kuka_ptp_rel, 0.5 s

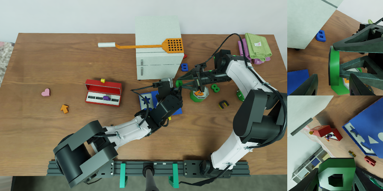R joints -6 115 83 -64 -59 28, 368 -148 148, 4 86 -51, -60 -39 -70, 35. L joints -57 104 52 29 -22 -49, 332 -117 156, 79 -48 -37, -20 -78 59, 36. Camera 67 33 794, 34 -1 -94, 0 -100 1

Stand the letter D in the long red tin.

R: PTP_REL {A1 0.00, A2 0.00, A3 0.00, A4 0.00, A5 0.09, A6 0.00}
R: GRIP(29.3)
L: PTP_REL {A1 0.01, A2 1.88, A3 1.37, A4 0.50, A5 -0.01, A6 -0.01}
L: GRIP(36.4)
